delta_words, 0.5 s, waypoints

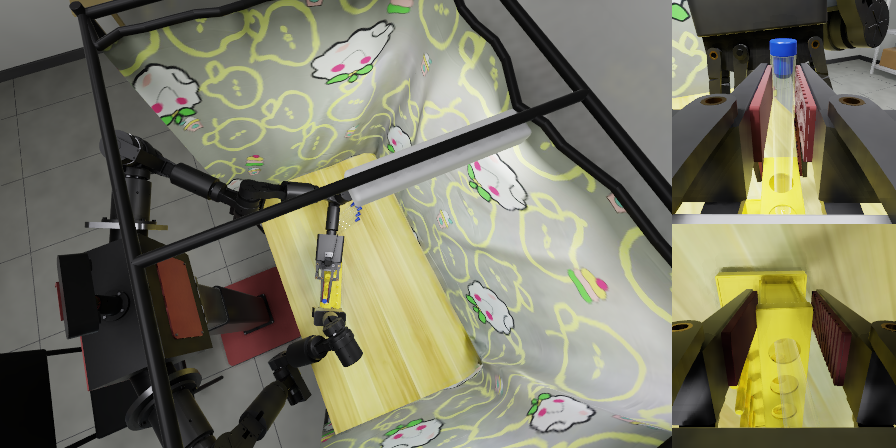R -37 1143 29, -9 99 14, -99 -10 5, 35. L -37 1046 68, -9 10 -99, -100 0 9, 14. Camera 1227, 0 95 30, 100 0 0

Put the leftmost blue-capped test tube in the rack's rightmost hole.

R close 5 L down 36 near 1 ccw 3 close 7
